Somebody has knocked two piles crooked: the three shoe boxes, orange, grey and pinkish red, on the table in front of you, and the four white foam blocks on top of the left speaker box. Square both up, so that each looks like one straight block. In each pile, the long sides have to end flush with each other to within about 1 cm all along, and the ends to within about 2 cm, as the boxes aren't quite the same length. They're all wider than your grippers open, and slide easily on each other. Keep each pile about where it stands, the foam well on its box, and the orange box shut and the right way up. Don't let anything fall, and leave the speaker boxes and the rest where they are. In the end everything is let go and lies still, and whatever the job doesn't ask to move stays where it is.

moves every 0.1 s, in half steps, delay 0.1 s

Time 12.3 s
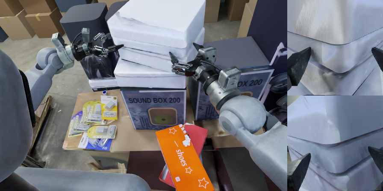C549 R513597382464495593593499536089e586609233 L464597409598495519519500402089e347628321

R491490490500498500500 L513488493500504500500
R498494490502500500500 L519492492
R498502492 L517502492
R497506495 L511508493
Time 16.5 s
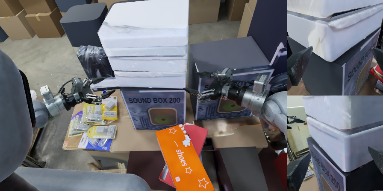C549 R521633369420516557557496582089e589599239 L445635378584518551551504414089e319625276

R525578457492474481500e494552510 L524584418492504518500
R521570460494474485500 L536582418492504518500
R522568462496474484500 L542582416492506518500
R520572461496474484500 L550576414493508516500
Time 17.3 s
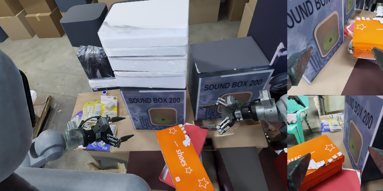C549 R529668347412544516514491599089e585615247 L462670345579546540541509409089e324634272

R510572457500472482500 L561570418493508514500
R506572455502472483500e500498525 L561568420493508514500
R504574454502472483500e503490522 L560570422493508516500
R502580446501472479500 L564568423493510516500
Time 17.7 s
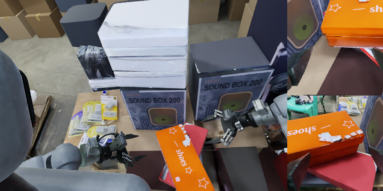C549 R530681339416554501494489599089e585618251 L473683331575556535535510407089e331644275

R495576444502472481500 L564570423493508516500e556546545
R483564446503474485500 L557562435495506515500e541508605
R478556452503478487500e505484503 L551556439497508515500
R479538464502486491500e509476502 L534540461501508512500
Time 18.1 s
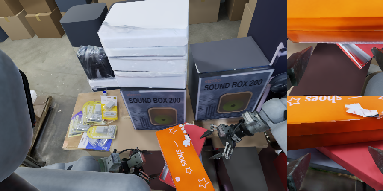C549 R528696328425565488475489596089e585618252 L486696316570565529530510405089e341650288

R489524472501490494500 L521526475500506508500
R495508489 L507512494
R497502497 L503504497
hold
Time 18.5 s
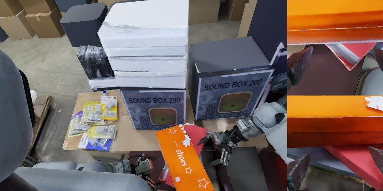C549 R527698326427567486472489595089e585616252 L487699314569567528528510405089e345649297

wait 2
R488506494500502500500 L512506507503502493500
R477512491 L521512511504504489500
R472514486 L521516511503502493500
R473510488 L521514510e522498532
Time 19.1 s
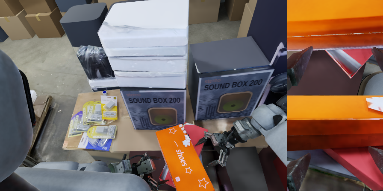C549 R524700325427567487473488595089e586615252 L491700316573563528527511404089e346648299

R471500492499500502500e503488503 L524496507501500498500e521492538
R470494495499500506500e503486505 L521486510503500495500
R484488500499502506500 L516482509503502493500
R484484500501504506500 L516476509503504493500
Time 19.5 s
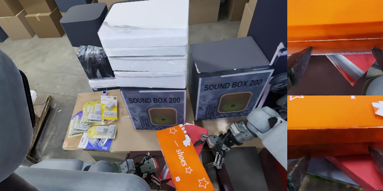C549 R522700324426566488474489596089e586613251 L494700317573562528527510404089e348646304

R484484502501510506500 L516478515503512495500e500466545
R485486499499516506500 L515480519501520496500e497450558
R486488501499524506500 L515482527503528495500
R487488499501528506500 L517484529501532496500
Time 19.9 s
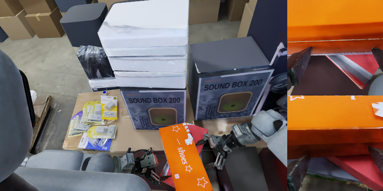C549 R523700325425566497486489598089e588607248 L495700321577562518515511402089e348640312

R487486499501532506500 L518486533501536496500
R487486497499536506500 L518486535501540496500
R485486497499538506500 L520488534501542496500
R485488497499536506500 L522488534501542496500
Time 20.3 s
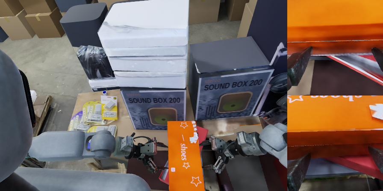C549 R525699326427566518513488598089e589593243 L496699328579561497488510401089e350630322

R483488498499536506500 L524488531501540498500
R481488498499534506500 L524490531500538498500
R481488498499530506500 L524490525500534498500
R480486501501526506500 L523492521499530496500
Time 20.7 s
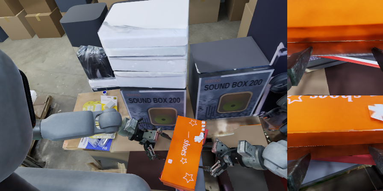C549 R526699326433565536538488592089e589582241 L498699336575561477463510408089e358624331

R477488499501518504500 L520492514501522496500
R477490499501512504500 L516496509501516498500
R481496496499506504500 L511502502500510500500
R484504493 L506508499
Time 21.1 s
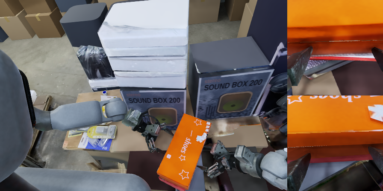C549 R526699327438566543548488587089e589577241 L500699340572561468452511413089e365623335

R485502495 L504506493
R483500496 L506504490
R483498496 L506502490
R485498495 L506500490
